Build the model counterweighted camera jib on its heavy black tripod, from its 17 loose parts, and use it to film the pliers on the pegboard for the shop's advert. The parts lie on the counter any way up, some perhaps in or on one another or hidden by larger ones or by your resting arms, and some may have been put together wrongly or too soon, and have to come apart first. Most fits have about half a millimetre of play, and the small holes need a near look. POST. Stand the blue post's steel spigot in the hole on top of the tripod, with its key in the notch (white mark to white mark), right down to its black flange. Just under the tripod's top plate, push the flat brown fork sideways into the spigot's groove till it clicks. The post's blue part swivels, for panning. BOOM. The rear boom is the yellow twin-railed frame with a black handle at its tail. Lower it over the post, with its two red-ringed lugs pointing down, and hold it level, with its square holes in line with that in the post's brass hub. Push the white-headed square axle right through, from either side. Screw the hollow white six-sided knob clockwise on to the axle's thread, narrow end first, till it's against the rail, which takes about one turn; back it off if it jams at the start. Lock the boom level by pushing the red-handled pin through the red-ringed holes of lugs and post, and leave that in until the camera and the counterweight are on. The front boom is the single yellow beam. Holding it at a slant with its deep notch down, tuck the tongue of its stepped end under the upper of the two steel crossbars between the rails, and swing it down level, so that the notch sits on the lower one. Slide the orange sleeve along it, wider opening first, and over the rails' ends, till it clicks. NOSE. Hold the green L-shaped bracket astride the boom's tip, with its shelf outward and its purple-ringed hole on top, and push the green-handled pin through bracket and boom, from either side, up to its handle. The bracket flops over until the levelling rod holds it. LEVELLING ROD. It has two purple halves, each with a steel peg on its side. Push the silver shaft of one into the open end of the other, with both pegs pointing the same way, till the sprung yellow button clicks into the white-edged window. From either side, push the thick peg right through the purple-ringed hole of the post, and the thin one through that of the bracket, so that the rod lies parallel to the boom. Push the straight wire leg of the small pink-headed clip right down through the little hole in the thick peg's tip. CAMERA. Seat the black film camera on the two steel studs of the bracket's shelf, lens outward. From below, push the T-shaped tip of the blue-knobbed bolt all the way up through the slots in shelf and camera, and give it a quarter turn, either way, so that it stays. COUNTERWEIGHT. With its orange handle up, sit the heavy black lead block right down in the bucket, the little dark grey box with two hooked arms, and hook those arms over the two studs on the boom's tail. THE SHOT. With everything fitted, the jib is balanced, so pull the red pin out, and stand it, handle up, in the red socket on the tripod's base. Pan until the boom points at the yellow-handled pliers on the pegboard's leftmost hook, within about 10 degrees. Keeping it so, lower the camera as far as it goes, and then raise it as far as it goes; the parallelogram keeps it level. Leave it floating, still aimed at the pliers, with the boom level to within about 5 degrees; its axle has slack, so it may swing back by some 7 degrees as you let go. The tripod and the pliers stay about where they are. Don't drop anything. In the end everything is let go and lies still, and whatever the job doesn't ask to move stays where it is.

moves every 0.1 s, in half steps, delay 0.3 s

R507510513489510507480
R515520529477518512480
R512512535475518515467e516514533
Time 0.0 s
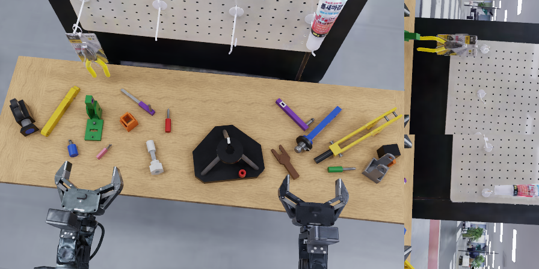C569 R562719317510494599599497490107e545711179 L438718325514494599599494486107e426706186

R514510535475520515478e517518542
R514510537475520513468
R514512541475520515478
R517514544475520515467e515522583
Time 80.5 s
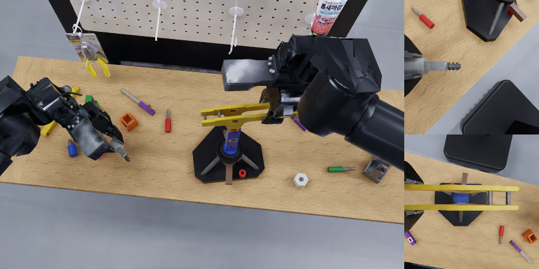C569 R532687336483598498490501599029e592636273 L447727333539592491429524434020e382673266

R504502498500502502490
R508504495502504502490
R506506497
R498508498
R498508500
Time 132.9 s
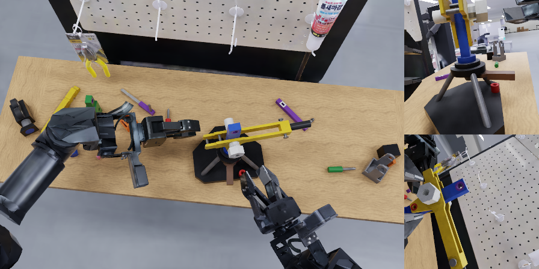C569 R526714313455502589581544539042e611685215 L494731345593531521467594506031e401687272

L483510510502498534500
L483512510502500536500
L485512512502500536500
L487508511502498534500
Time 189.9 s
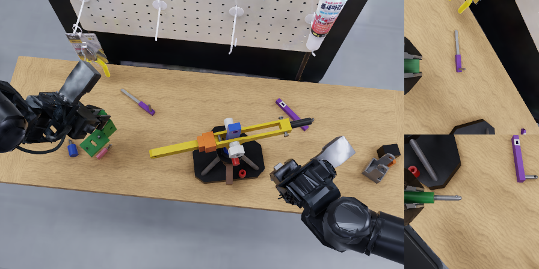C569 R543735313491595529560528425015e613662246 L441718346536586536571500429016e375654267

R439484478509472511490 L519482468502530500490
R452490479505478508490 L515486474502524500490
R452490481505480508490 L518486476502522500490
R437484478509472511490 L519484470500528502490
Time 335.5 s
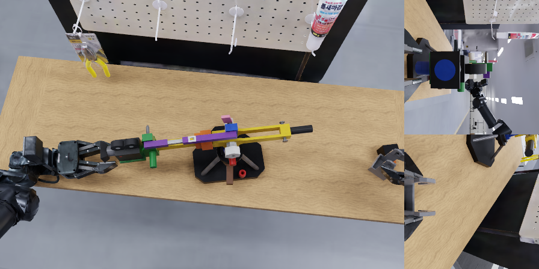C569 R612736326433550555563500577046e618669228 L447731327600495507507501400032e388689257

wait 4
R482502498500516500490
R461502496500532500490
R442508484498532502490
R436510485498532502490
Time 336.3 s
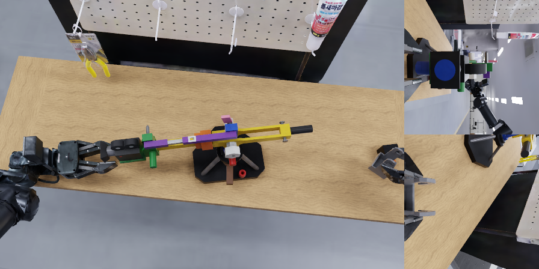C569 R612735327435550558566499575046e619667226 L447731327600495507507501400032e388689257

R440510484498534502490
R440506486498532502490
R440508486498532502490
R442506488498534502490
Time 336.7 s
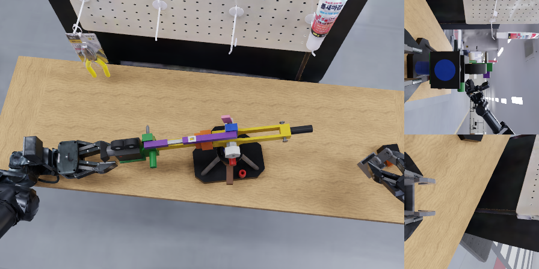C569 R604735326454549574584498553046e623659216 L447731327600495507507501400032e388689257

R442508486498534504490
R442506488500534504490
R461504490500518502490
R463504492500514502490
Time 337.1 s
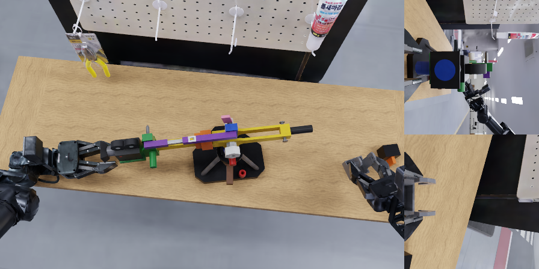C569 R595736325477549584596498528046e623656213 L447731327600495507507501400032e388689257

R473504495500522500490
R457504493498518504490
R476502497500510502490
R480504498500508502490
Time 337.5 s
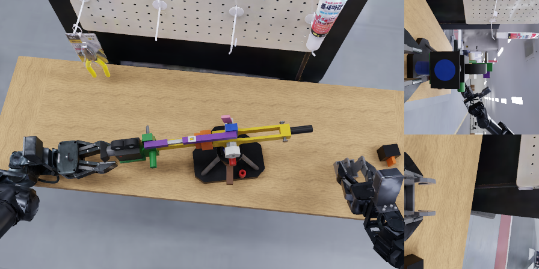C569 R588736324493549587600498509046e623658214 L447731327600495507507501400032e388689257

R483504496500512500490
R477502496500510502490
R479502496500510502490
R481502496500512502490
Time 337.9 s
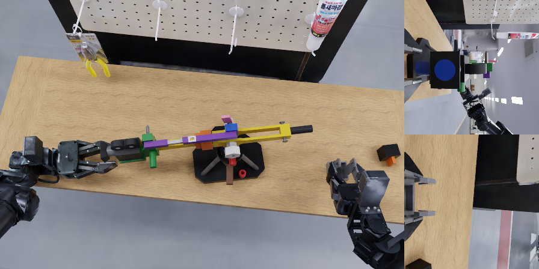C569 R584737323501549587600499499046e622662215 L447731327600495507507501400033e388689257

R479504496500510502490
R486504498500506502490
R492502499
hold
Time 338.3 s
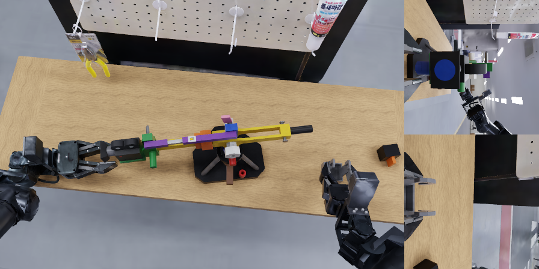C569 R581737322509549587600499490046e621665217 L447731327600495507507501400033e388689257

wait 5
R500514500
R500526500
R502530498
R504522498
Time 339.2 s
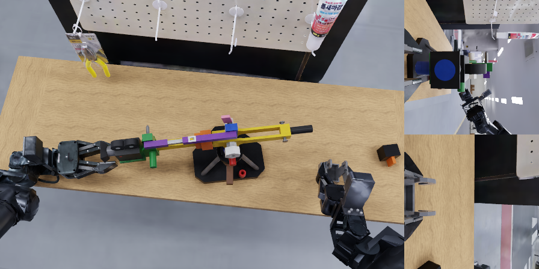C569 R579737322510549587599500489046e621666217 L447731327600495507507501400033e388689257

R502514500
R502512500
R502514500
R504514500
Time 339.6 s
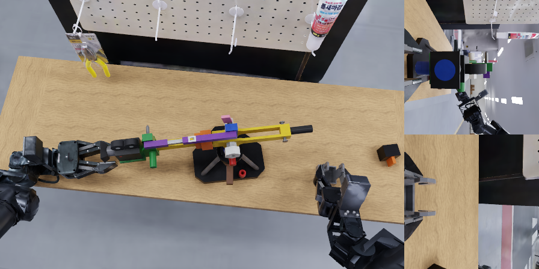C569 R579742322510548587599500489046e619669218 L447731327600495507507501400033e388689257

R502514500
R502514500
R502510500
R504504500
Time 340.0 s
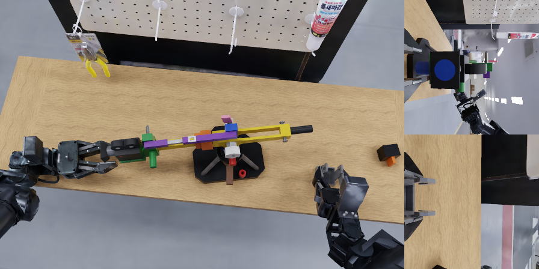C569 R579744322510548587599500489046e619671218 L447731327600495507507501400033e388689257

hold
hold
R502502502498500500514
R502500502498500500512
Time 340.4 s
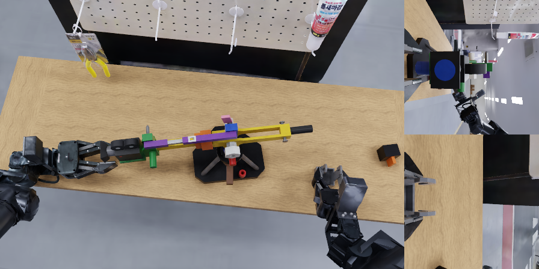C569 R579746322510549587599500489046e618672219 L447731327600495507507501400033e388689257

R502498502500500498510
R502498502
hold
hold
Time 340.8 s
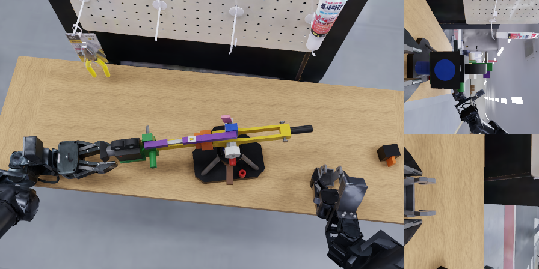C569 R579746322510549586599500489056e618672219 L447731327600495507507501400033e388689257

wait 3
R501492490
R500486478
R496482464
R493480452
R522494465510498497500
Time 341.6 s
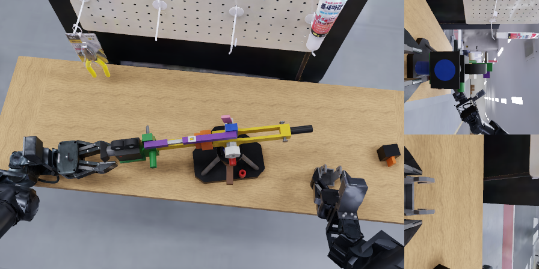C569 R579745321510549587599499489057e619670218 L447731327600495507507501400033e388689257

R554510480517496494500
R557524484511498493500
R557510492508496499500
R562496501509494507500
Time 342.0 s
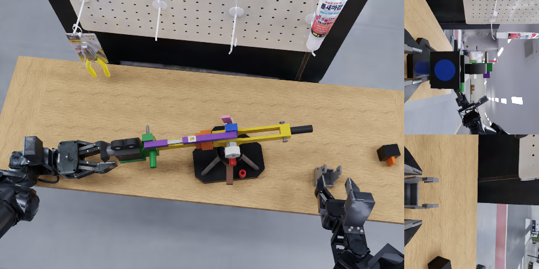C569 R582741315509543590600499490057e621666214 L447731327600495507507501400033e388689257

R577494502509498505500
R572496511508494499500
R570498519508490495500
R569494521507492493500
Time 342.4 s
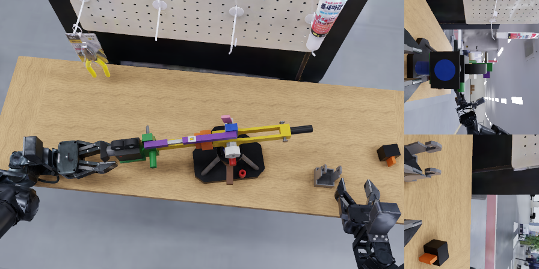C569 R594741315505536593600501494057e621664212 L447731327600495507507501400033e388689257

R565508525498490496500
R559524528490484499500
R557524528492486499500
R536514518496494500500
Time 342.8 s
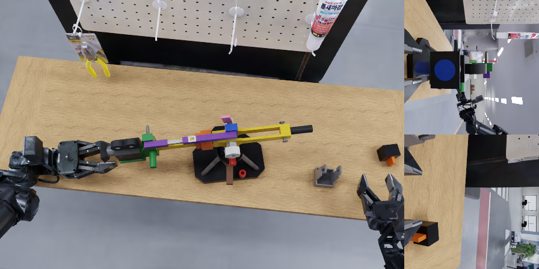C569 R605741317500531595600500500057e622663212 L447731327600495507507501400033e388689257

R530508517492498499500
R528508519490498499500
R531500523492500497500
R524504518492500499500
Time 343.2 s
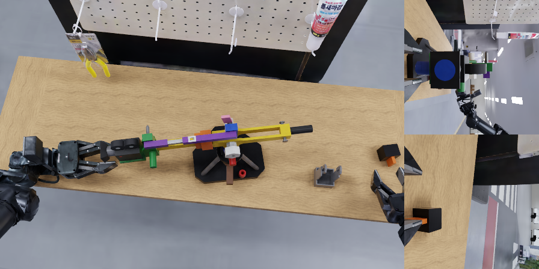C569 R615746322490539592599500510057e621665214 L447731327600495507507501400033e388689257

R518500514494500501500
R515502510
R513502511496500498500
R513504509
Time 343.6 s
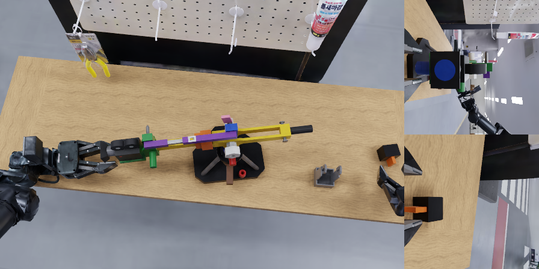C569 R620748325490545589599500511057e621664215 L447731327600495507507501400033e388689257

R513498511498500498500
R511502509496500500500
R507498507
R504498504
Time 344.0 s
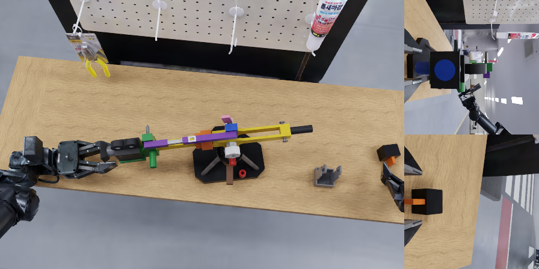C569 R623748327490548587599500511057e621665217 L447731327600495507507501400033e388689257

hold
hold
hold
hold
